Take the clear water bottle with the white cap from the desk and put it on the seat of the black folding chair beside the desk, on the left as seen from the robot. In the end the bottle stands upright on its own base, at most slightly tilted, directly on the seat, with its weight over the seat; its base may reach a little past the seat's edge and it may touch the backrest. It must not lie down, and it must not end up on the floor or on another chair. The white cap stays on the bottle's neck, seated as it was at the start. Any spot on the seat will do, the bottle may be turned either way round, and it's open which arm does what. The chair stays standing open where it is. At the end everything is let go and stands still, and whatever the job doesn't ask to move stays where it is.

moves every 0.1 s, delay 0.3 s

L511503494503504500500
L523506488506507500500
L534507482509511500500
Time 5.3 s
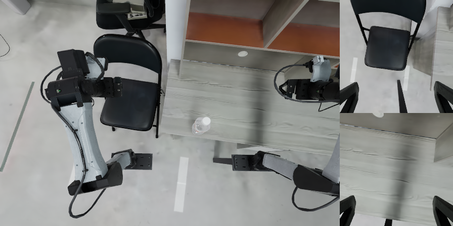C574 R617645316499588547600499504098 L442647317503589545600497499098

L539502481513514500500
L534499486513512499500
L533501489513513498500
L535503490512514497500
L531503492510512497500
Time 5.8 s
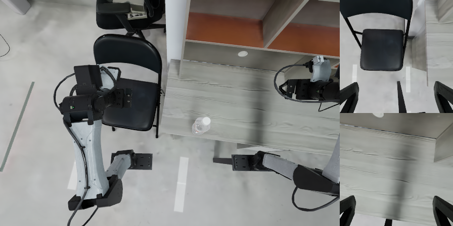C574 R617645316499588547600499504098 L453652310509587549599498485098

L533501490511513496500
L535501490512515495500
L530502491510512496500
L531501491510513495500
L534500491511515494500
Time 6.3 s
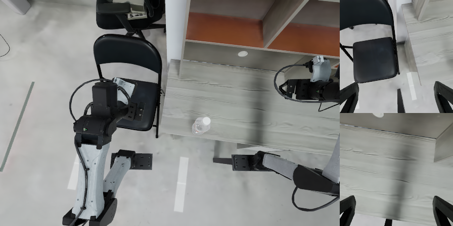C574 R617645316499588547600499504098 L465655303520581555594500466098

L527501493509512495500
L529500491510512494500
L534499490511514492500
L528500492509511493500
L529499492509512493500
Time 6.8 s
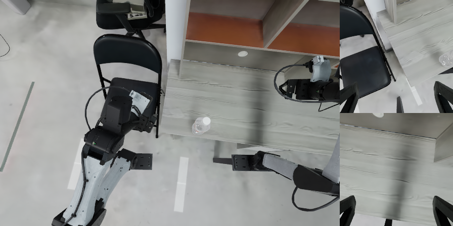C574 R617645316499588547600499504098 L478658297535575557585500447098

L532497492510512492500
L529498493508511493500
L531499491508512491500
L533497492509511490500
L531498492508510490500
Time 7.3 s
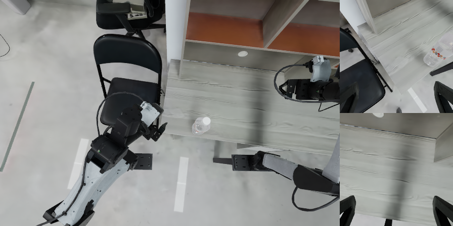C574 R617645316499588547600499504098 L490661290552567553572500430098

L535497489508511489500
L535495491508510488500
L534495491508509488500
L532493492507508488500
L527491495507506488500
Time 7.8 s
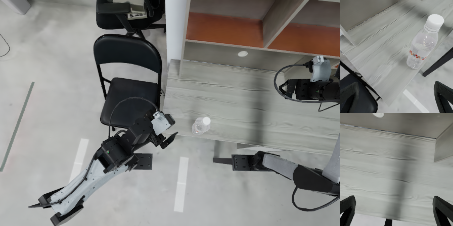C574 R617645316499588547600499504098 L500665284564561546559499419098

L523490498506504489500
L519491498505503490500
L517491499504502492500
L514492499504502493500
L513493500503501494500
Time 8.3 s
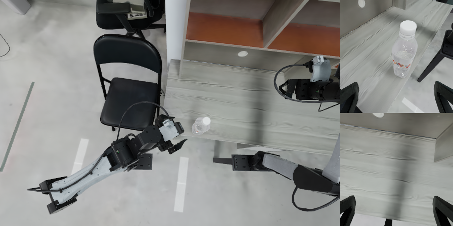C574 R617645316499588547600499504098 L511667278576552539546499411098

L512495500503501494500
L512495499502501494500
L510495499502501494500
L508494500502501495500
L505493502502500496500
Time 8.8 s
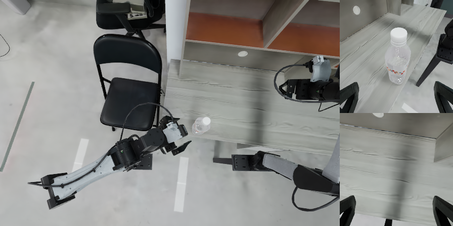C574 R617645316499588547600499504098 L515667277579548537543500410098

L504493502502500496500
L503494501501500497500
L503494501501500497500
L502496501501500497500
L502497501
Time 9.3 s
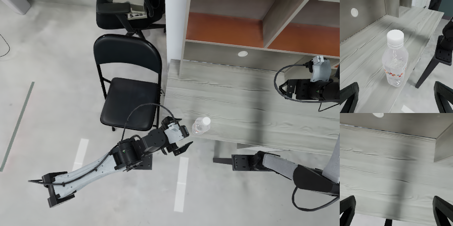C574 R617645316499588547600499504098 L517667276581546537542499409098

hold
hold
hold
hold
hold
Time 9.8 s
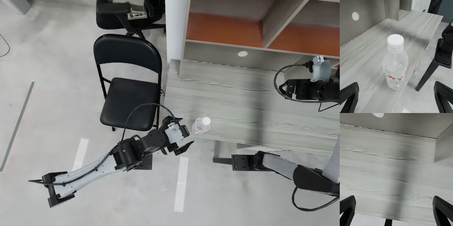C574 R617645316499588547600499504098 L518666277582543537542499409098

L510510505
L521518510
L524521511
L528520513
L529513514502500497500
L530507514503500495500
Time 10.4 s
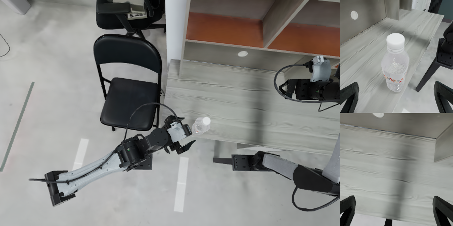C574 R617645316499588547600499504098 L520668278582544537542499409098

L522502510503500495500
L519500508503500495500
L517499508503500495500
L517503508502500497500
L514505507
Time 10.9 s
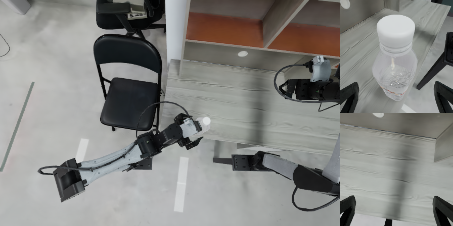C574 R617645316499588547600499504098 L531680283580548536542499409098

L511502505
L510500505
L509501504
L509502504
L509502504
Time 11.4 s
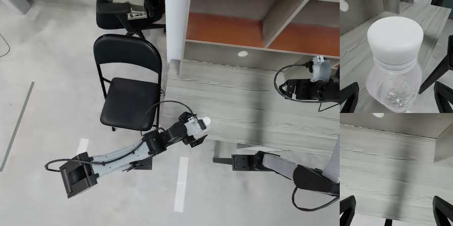C574 R617645316499588547600499504098 L536683285581546537542499409098

L508500504
L506499503501500499494
L504496502501500499494
L503495501501500499489
L503496501501500499489
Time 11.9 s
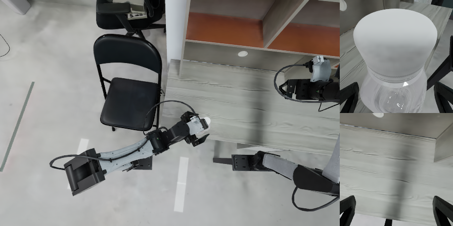C574 R617645316499588547600499504098 L538685286581546537542499409097

L503496501501500499489
L503497501501500499489
L502497501500500499489
L502497501500500500489
L501497501500500500489
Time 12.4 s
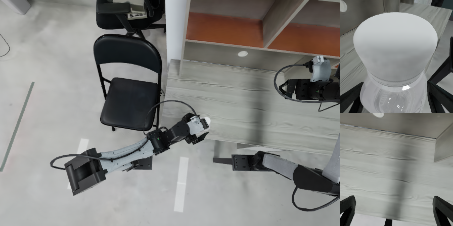C574 R617645316499588547600499504098 L538685287581545537542499409079

L501498501500500500489
L500500500500500500489
L500501500500500500489
L500501500500500500494
L500501500500500500494
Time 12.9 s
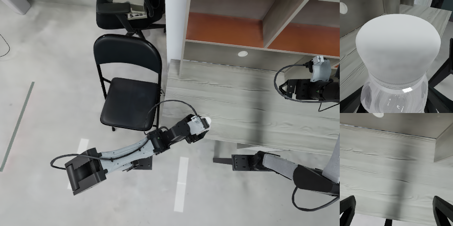C574 R617645316499588547600499504098 L539684287582544537542499409065

L500500500500500500494
L500500500500500500504
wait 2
L497486502500499500500
L495472504500498500500
L483468512500494500500
L472470519500491500500
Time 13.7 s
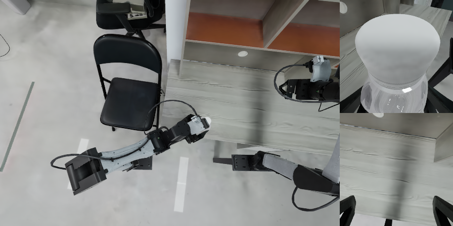C574 R617645316499588547600499504098 L539684287581545537542499409065

L462482525499487502500
L469495518498490504500
L470501517498490503500
L467502520498489502500
L461501526499486502500
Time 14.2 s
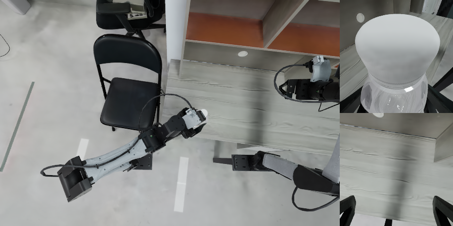C574 R617645316499588547600499504098 L533673293579542545550499413065

L468503519499489501500
L468507517498489502500
L465510518498488502500
L459511523497486503500
L467510516498489502500
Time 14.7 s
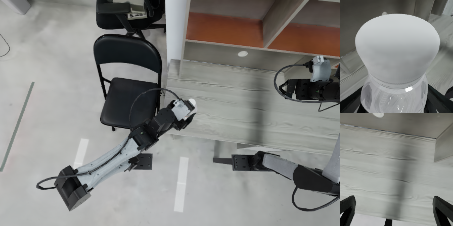C574 R617645316499588547600499504098 L521670303571542557563500422065

L469509516498489502500
L467509517498488502500
L461509522498485502500
L468509517498488502500
L469508516498489501500
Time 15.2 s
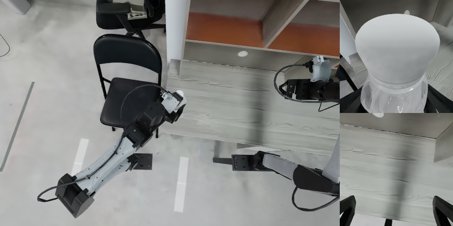C574 R617645316499588547600499504098 L509670312560543568575500434065

L467508518498488501500
L461508522498486501500
L471508517498489501500
L472508518498490501500
L471506520499489500500
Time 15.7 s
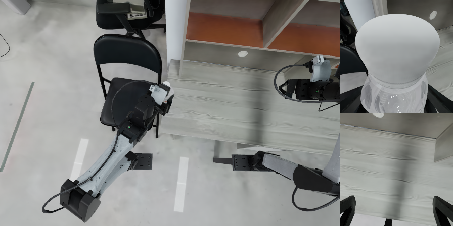C574 R617645316499588547600499504098 L496671322545544578586500450065

L464503526500487500500
L473499521502490499500
L474498522503491499500
L473497524504490499500
L467500528503488499500
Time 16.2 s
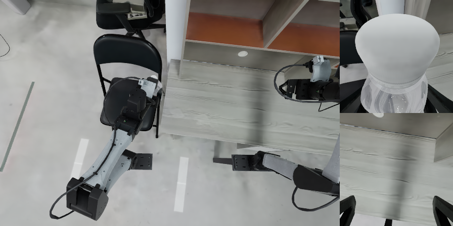C574 R617645316499588547600499504098 L482676330530548582594500466065

L474498523503491499500
L475499522504492499500
L474501524505491499500
L469506528504490499500
L475504522504492500500
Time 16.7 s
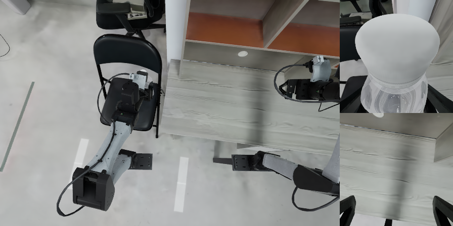C574 R617645316499588547600499504098 L471679338518550585598500480065

L476504522505493499500
L476505523506493499500
L471512526505492500500
L477510520504494500500
L479511519505495500500
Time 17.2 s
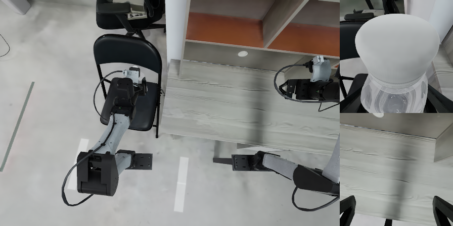C574 R617645316499588547600499504098 L461685346508550586600500491065

L479512520506495500500
L476520522505494500500
L480516517504495500500
L483516516505496500500
L483516517506496500500
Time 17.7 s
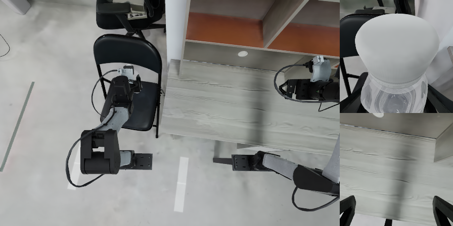C574 R617645316499588547600499504098 L451695354500550587600500500065

L481525518505496500500
L484520514504496500500
L486519513505497500500
L487519514507497501500
L485527515506497501500
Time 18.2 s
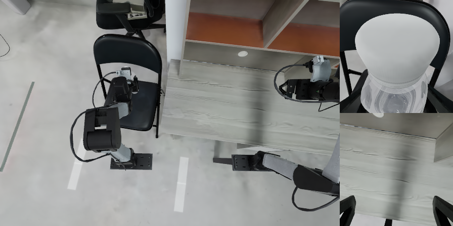C574 R617645316499588547600499504098 L444709358495551586600500506065

L487524510504497501500
L489523509505498501500
L490522510506498501500
L489531510505498501500
L490526505503498500500
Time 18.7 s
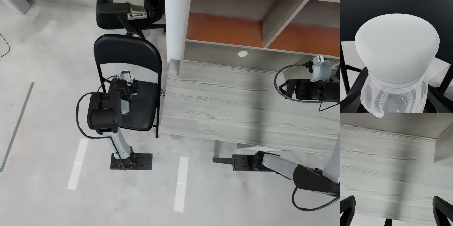C574 R617645316499588547600499504098 L441723362492551585600500509065

L492526504504498500500
L493526505505499501500
L493534505504499501500
L494530501
L494526499
